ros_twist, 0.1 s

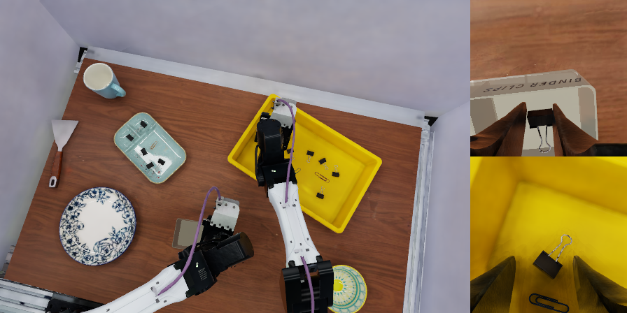R 637 -100 24, 81 -2 -58, -3 -100 0, 44. L 300 -7 27, 50 0 -87, -5 -100 -3, 19. Camera 347 -47 882, 20 5 -98, 21 -98 0

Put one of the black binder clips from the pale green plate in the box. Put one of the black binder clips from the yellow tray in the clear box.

right_twist: {linear: {x: 0.000, y: 0.000, z: 0.000}, angular: {x: 0.00, y: 0.00, z: 0.00}}
right_gripper: {position: 0.044}
left_twist: {linear: {x: 0.002, y: 0.001, z: -0.004}, angular: {x: 0.03, y: 0.01, z: 0.00}}
left_gripper: {position: 0.000}
